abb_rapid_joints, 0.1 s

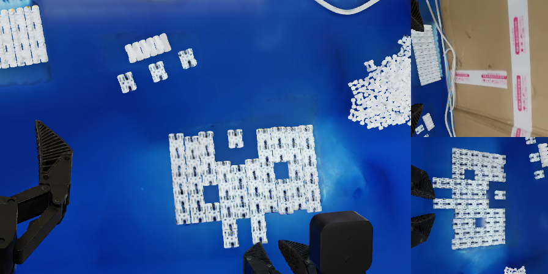R joints 21 -32 61 -115 -51 11 -68, 104 -64 34, 42 -3 -91, -5 -100 1, 23. L joints 58 9 5 -144 5 27 -5, 274 226 200, 81 -13 -58, -16 -99 -1, 95. Camera 158 180 847, 10 -22 -97, -14 -97 21
T_ROB_R: MoveAbsJ [20.8,-31.9,61.1,-114.9,-51.4,10.6,-67.9], vmax, fine, tool0;
T_ROB_R: g_MoveTo 22.6;
T_ROB_L: MoveAbsJ [58.0,9.0,5.3,-144.4,5.4,26.6,-4.9], vmax, fine, tool0;
T_ROB_L: g_MoveTo 94.6;

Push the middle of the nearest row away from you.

T_ROB_R: MoveAbsJ [21.2,-28.3,62.7,-110.8,-49.1,9.2,-67.6], vmax, fine, tool0;
T_ROB_R: g_MoveTo 22.3;
